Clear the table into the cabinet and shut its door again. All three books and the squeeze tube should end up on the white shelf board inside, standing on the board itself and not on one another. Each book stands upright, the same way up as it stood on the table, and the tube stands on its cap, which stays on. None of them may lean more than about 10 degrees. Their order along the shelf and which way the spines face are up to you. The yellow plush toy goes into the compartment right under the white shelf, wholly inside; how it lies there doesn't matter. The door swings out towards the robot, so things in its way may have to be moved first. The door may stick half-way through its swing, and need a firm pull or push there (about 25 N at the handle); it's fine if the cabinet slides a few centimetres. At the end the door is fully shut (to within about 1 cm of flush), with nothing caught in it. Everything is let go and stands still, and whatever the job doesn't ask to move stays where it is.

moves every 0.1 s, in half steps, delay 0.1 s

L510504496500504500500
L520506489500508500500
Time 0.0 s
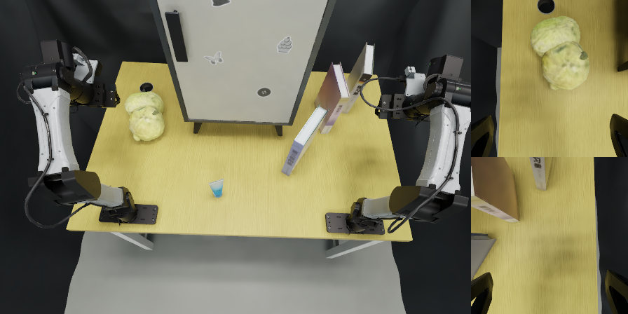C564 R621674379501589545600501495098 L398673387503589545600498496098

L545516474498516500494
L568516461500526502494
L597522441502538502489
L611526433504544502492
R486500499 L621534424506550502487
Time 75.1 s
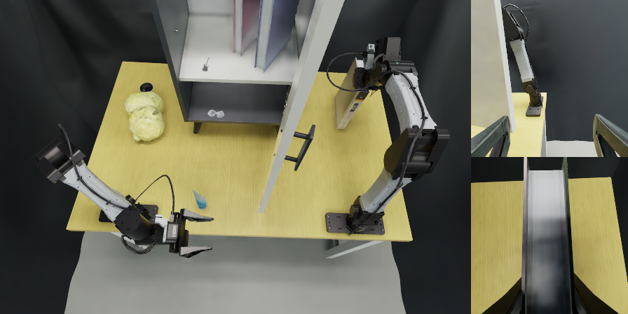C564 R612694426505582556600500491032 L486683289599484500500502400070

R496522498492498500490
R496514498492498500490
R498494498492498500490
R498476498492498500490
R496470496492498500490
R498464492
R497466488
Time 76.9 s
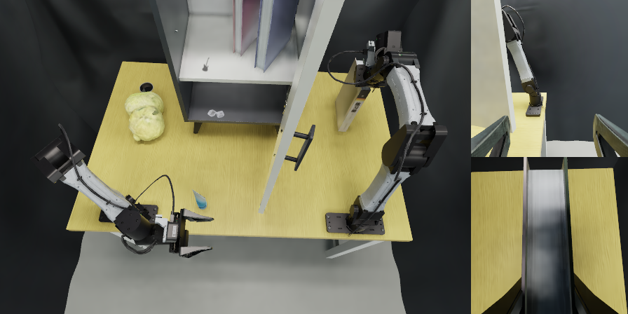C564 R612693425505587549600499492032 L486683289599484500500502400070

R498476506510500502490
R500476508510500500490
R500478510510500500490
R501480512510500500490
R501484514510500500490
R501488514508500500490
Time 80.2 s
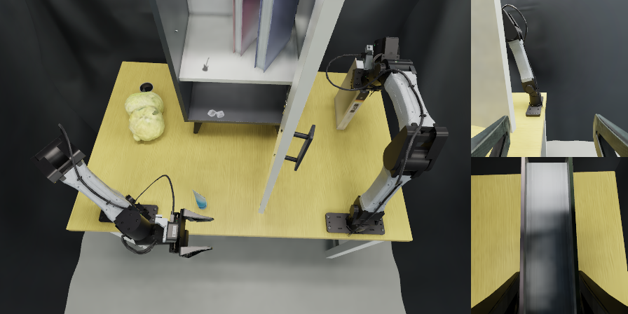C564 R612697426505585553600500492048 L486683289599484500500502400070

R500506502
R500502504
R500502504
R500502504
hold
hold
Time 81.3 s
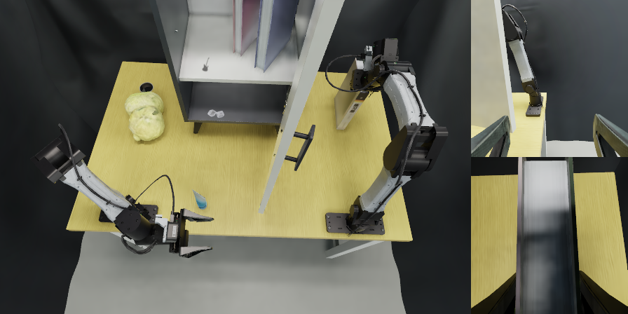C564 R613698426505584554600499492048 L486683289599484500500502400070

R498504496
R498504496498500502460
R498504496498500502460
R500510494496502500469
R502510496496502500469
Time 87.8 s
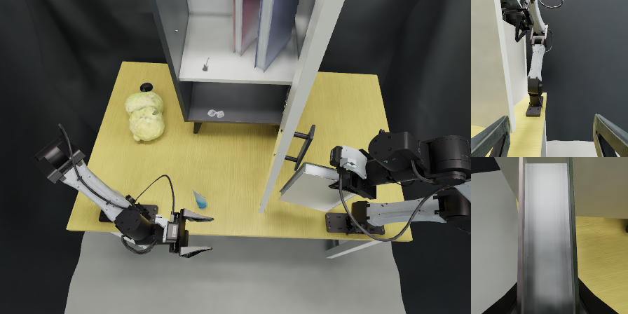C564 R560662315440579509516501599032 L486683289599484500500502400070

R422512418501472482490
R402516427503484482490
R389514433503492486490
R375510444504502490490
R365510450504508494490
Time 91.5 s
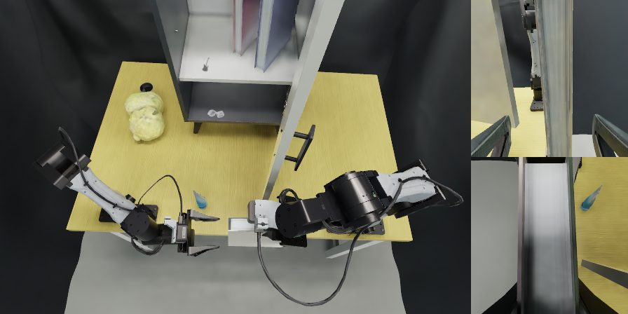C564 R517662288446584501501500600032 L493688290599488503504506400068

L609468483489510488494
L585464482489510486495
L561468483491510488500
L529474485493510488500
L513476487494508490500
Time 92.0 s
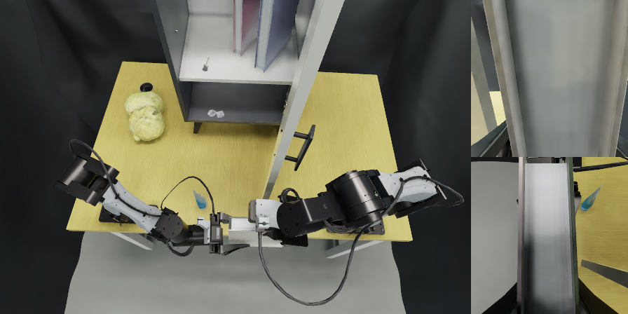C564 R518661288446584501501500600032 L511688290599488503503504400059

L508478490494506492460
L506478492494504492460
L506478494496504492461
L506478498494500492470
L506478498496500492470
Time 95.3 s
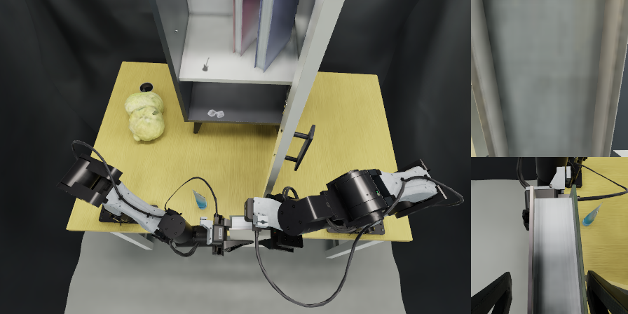C564 R513657287438578499501502600066 L513684288599484500501501400031

R538532506505498478500 L496510502
R550526506505498478500 L494510502
R560518507503500480500 L494510502
R586508508503500486500 L482504503
R608494507502500492500 L472498503
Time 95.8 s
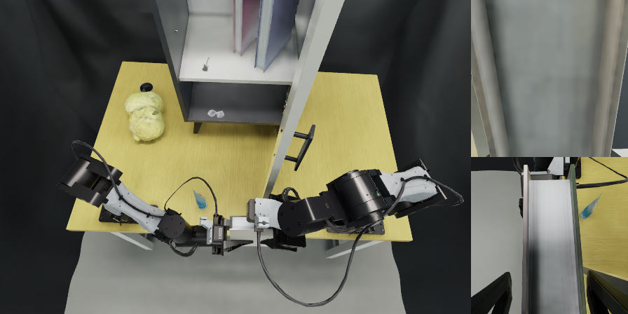C564 R516659287443582500501500600066 L513685288599485501501502400031

R611496525500504510500 L441478513
R596498547501510528500 L415454518500496498490
R557512567502516548500 L398430541500488500490
R511508572501518566500 L399424561502480504490
R485508573504520578500 L416432590505470514490
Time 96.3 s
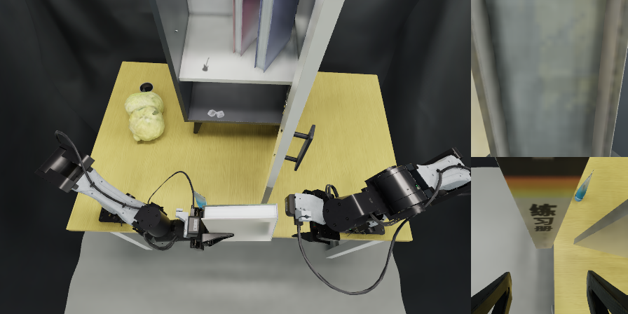C564 R536665293437578502502499600066 L497673292597477503502497400031

R476500577506522588500 L437454603511462525490
R478492577510524594500 L467474614516454535490
R482480577511526600500 L488476619518448541490
R486470575515526597500 L498472624516446541490
R491464572517528595500 L498466626512444537490
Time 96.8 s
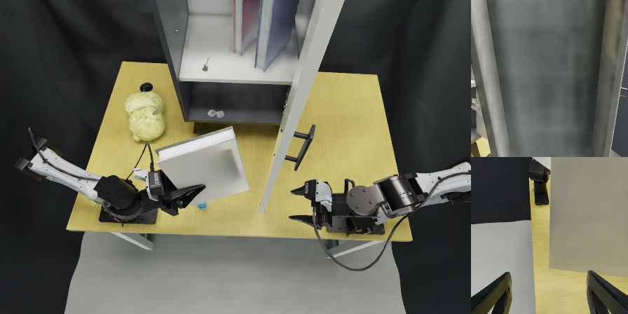C564 R537678308411542514515499599066 L482649317591472531530491405031

R495456556514524579500 L500460628510444534490
R500448544511518566500 L502454632508444532490
R503434528506512550500 L510454634506446532490
R505440518504508534500 L514456635501446530490
R506454510503504522500 L519464637499448528490
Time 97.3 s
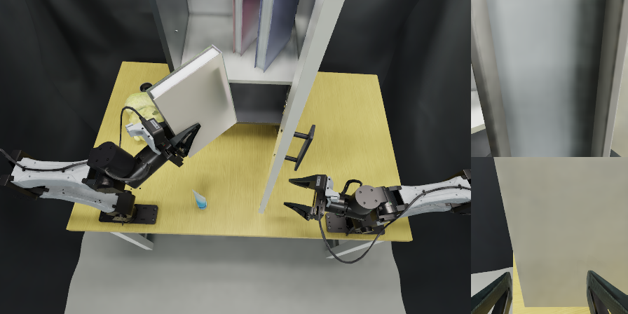C564 R536678316404508526527499596066 L477632347570476567568493427031

R508472508503504514500 L521468641497450528490
R508480508502504510500 L525482651495450526490
R508486508500504508500 L529490657493450524490
R506492506 L532504661491456522490
R504498504 L530512665491460520490
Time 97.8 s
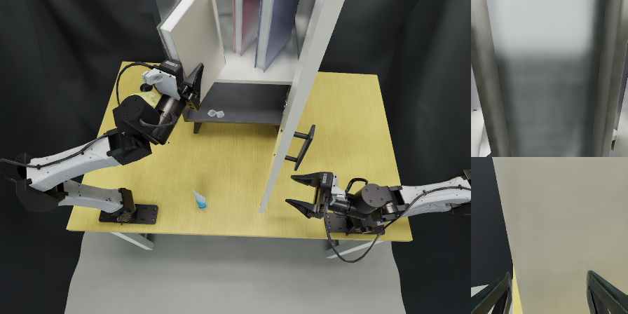C564 R537674317404500528528501596066 L478620379539479589591496459031

L524518665493470516490
L518520665493476514490
L519522655494488510490
L525522643494498508490
L532522617496508504490
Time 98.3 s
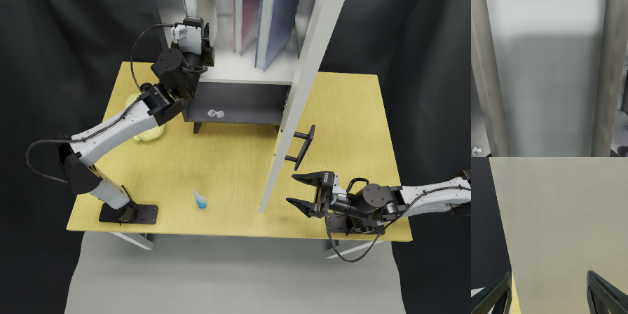C564 R537673317404500529529501596066 L478623413516483597599501484031

L535520596496512504490
L538520582496514502490
L538518580496514500490
L531516567496512500490
L525516555496510502490
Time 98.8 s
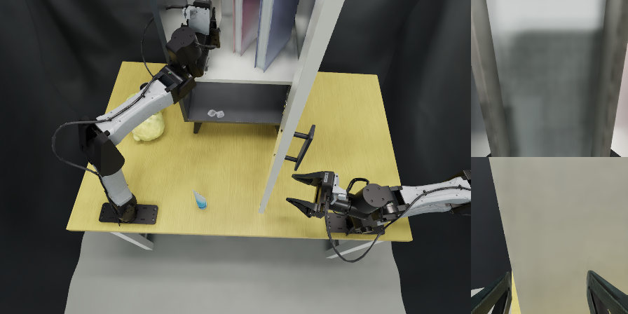C564 R537673317404500529529501596066 L481627433516484597599502484031

L520512531496508502490
L515504515496508500490
L512498505496508500490
L510496504498506500490
L508496504496506500490
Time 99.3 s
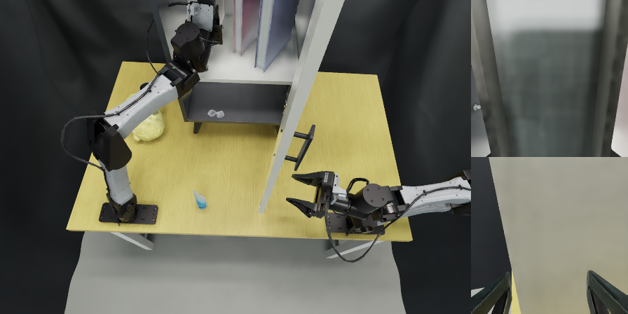C564 R537673317404500529529501596066 L483630438517484597598502483031

L508500506496506500490
L508502506496504500490
L506510506
L504518508494502504490
L504520508494500504490
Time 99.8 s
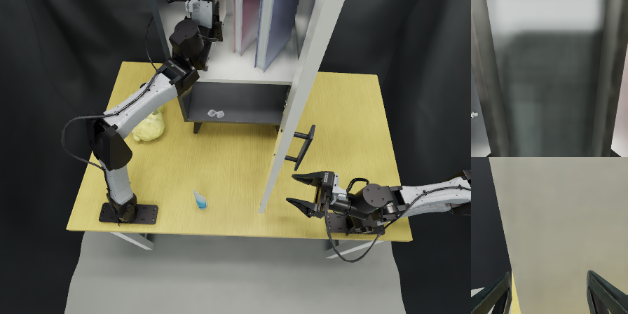C564 R537673317404500529529501596066 L484627438519483597598500480031

L502514506
L500504502
L498494498
L496486494
L496486494
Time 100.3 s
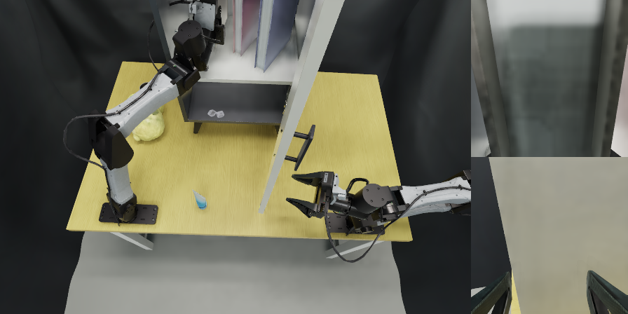C564 R537674317404500529529501596066 L485631439520488597598503480031

L494486494
L494494494
L496500494
L496512494
L496526494
L494534496
L494532494
L492512490
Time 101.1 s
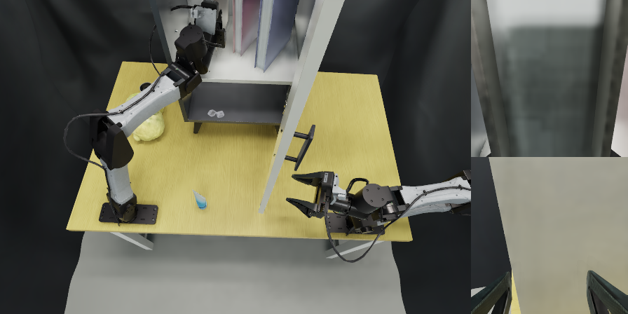C564 R537674317404500529529501596066 L485636440520488597598503480031

L489494488506500496490
L489492488504500498516
L489492488504500498516
L489492488504500498514
L496530496490498508500
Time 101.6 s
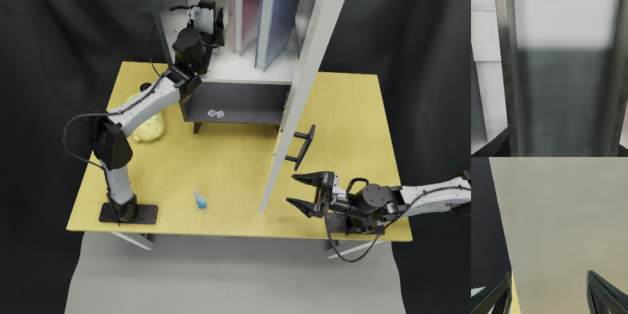C564 R537674317404500529529501596066 L484629438519478596598497480045

L511574514479498519500
L519598525473498523500
L519598527473498523500
L517586523477498521500
L510568508481498517500
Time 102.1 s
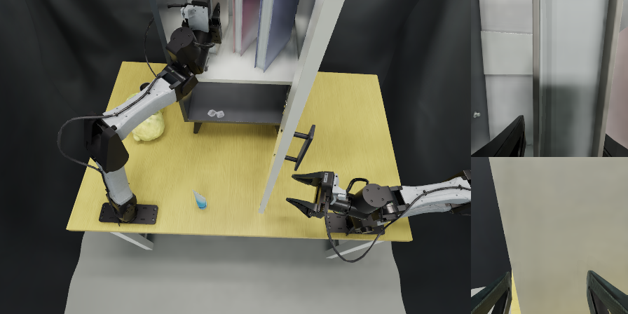C564 R537674317404500529529501596066 L483627436520476595598496479046

L506552492485498513500
L498530456490498510500
L486502425496500504500
L477470391
L466440377506500496500
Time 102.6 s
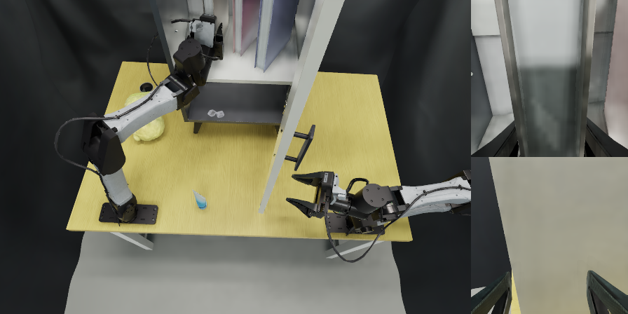C564 R537674317404500529529501596066 L484641432521489597598503480046

L472448375504498496505
L486474379498496498505
L518526379482496505508
L540564378471496511506
L532590374463498514508
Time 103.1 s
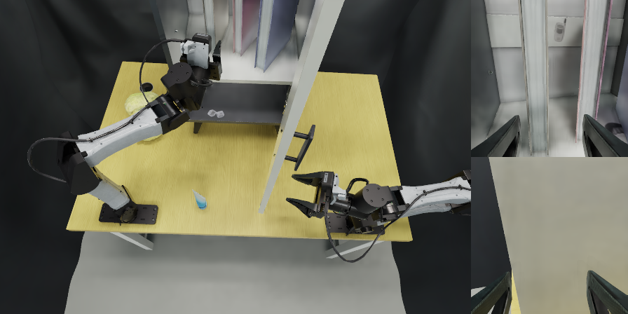C564 R537674317404500529529501596066 L485636407523489597597500477054

L508602373461498514505
L466600373463496512508
L442592373466498508506
L430592371470502505508
L426596373472504505505
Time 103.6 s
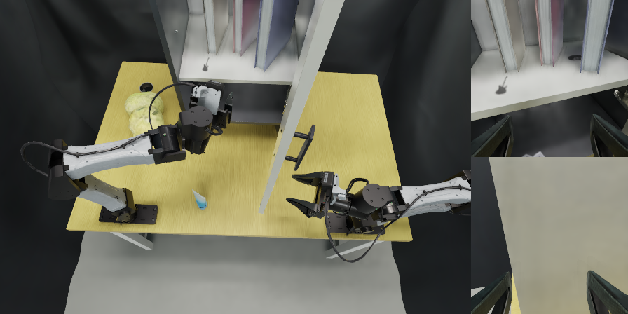C564 R537674317404500529529501596066 L489655379529513595595503470067

L432604377474508507508
L436610379478510509506
L438612381480512511507
L438610383484514511505
L433608389486518509500
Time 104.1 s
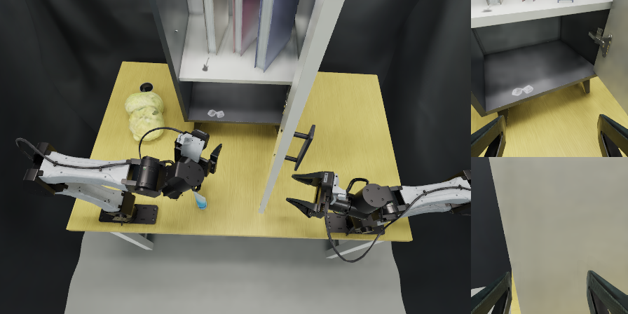C564 R537674317404500529529501596066 L481676351542529586589502455079

L427606393488520507500
L423608406492518504500
L428608413494518502500
L431618431496512502500
L435626441496510502500
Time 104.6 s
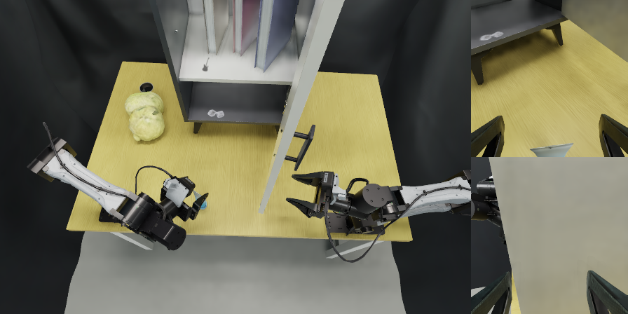C564 R537674317404500529529501596066 L471701325558540571577502436080

L444616461498502500500
L453602472496500498500
L467572486494496496500
L476548493494494494500
L486520499496494494500
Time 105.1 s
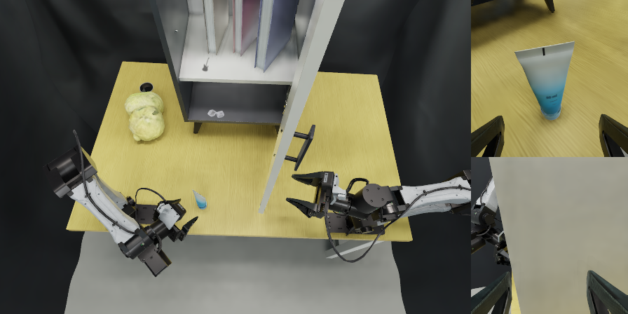C564 R537674317404500529529501596066 L462724316561542567573504432080

L490506502
L490498506
L490496508504500504500
L490496508506500506500
L490496508508502506500
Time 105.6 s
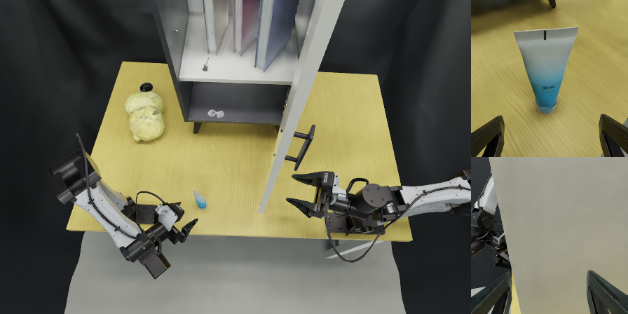C564 R537674317404500529529501596066 L462726314561543566574497433080

L490494508508502506500
L492494508508500506500
L494496508506500504500
L496496506
hold
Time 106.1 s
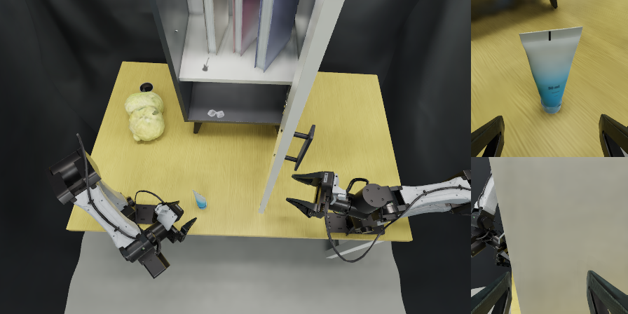C564 R537674317404500529529501596066 L461726315560542568574501433080

hold
hold
hold
L508508508
L517516513
L531528525
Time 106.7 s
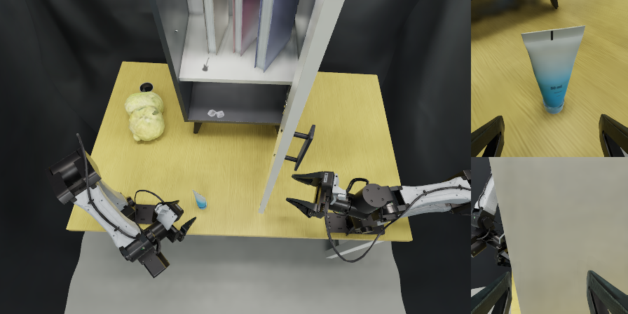C564 R537674317404500529529501596066 L461726317560542568574503433080

L547536530
L560530531498504494495
L569522527498506492495
L573506515498510490493
L568500507496512490493
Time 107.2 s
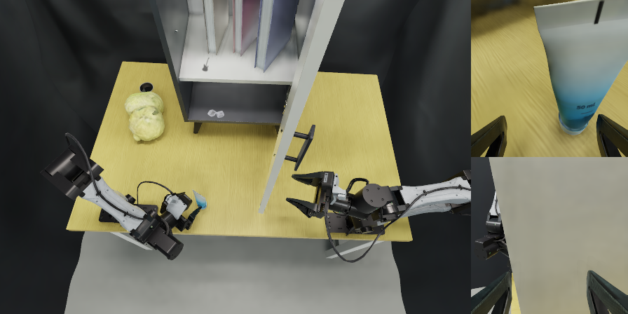C564 R537674317404500529529501596066 L464734327555543571577506437075

L556494495496512490493
L543492488494510490493
L531490484494508492493
L521494489494506494493
L518496491496504494493
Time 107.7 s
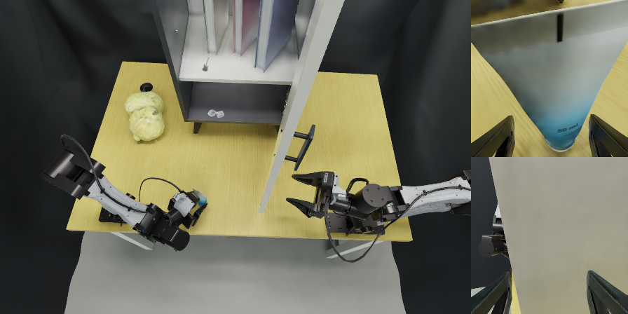C564 R537674317404500529529501596066 L470735328558543569575506434062

L518494491494502492493
L514496493496502492493
L510498496496500494493
L506498498498500496493
L502500500500500500493
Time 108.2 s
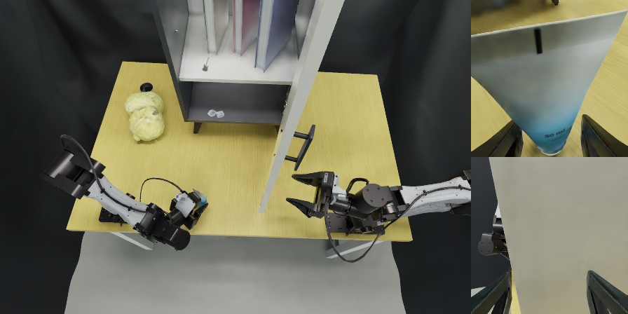C564 R537674317404500529529501596066 L472734327560542567574502433049

L500502500500500500493
L498502500500500502493
L498502500500500502493
L498502500500500502493
L498502500500500502493
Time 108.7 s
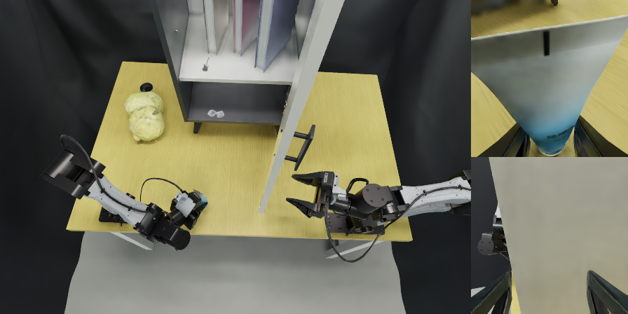C564 R537674317404500529529501596066 L472734327561542567574501433039

L498502500500500502495
L498502500500500502495
L498502500500500502506
hold
L498488502
L498474502
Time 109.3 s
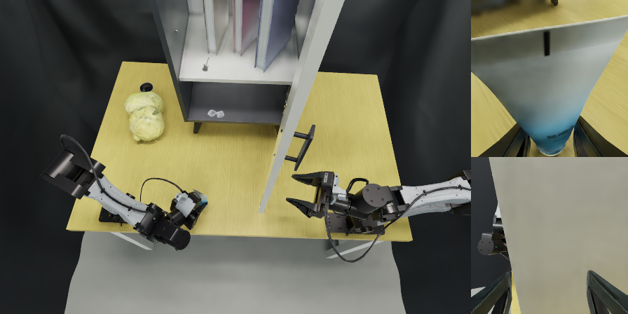C564 R537674317404500529529501596066 L472734327561542567574501433038

L503438512500496500500
L513400519500492496500
L524364545502486494500
L525350565504482498500
L518350583506482506500
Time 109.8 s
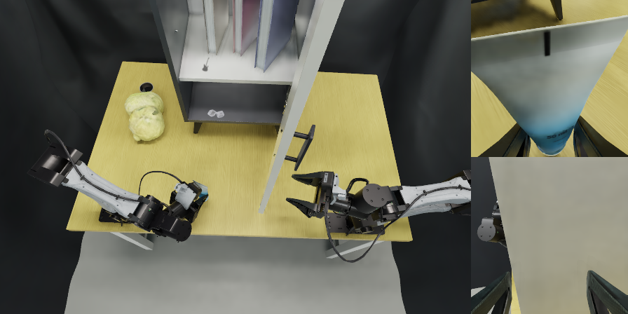C564 R537674317404500529529501596066 L474719332557543570578498437038

L514350583506484508500
L512352584504486508500
L510350582504488508500
L508350586504490506500
L510354588504490506500
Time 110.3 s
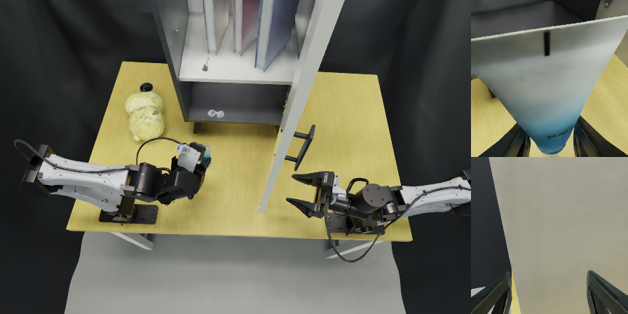C564 R537674317404500529529501596066 L477689351544543579587499451038

L508360590504492506500
L508360590502496506500
L508360594502498504500
L511358596502500502500
L513366602502502502500
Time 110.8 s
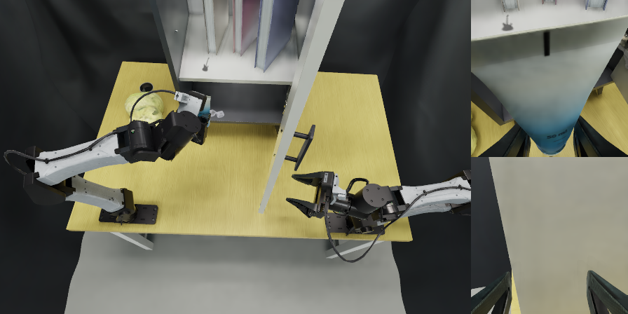C564 R537674317404500529529501596066 L478661372534544583592501462038

L513376605502502502500
L507414608502504502500
L503446608502504502500
L504480592502506502500
L516488577504508498500
